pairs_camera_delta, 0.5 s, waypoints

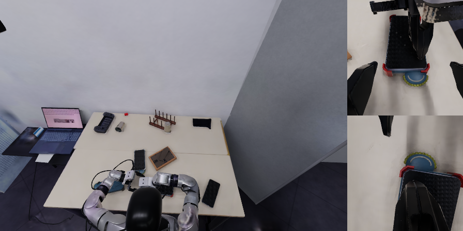R -149 458 935, -43 67 60, -8 -69 72, 0. L -197 416 924, 89 39 25, -10 70 -71, 82. Camera 1036, 2 -70 -71

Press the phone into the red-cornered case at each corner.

R: position x=+0 y=+0 z=+4 rotation rx=+0.3 ry=+0.3 rz=+0.1 | L: position x=+0 y=+0 z=+0 rotation rx=+0.0 ry=+0.0 rz=+0.1 grip=+1
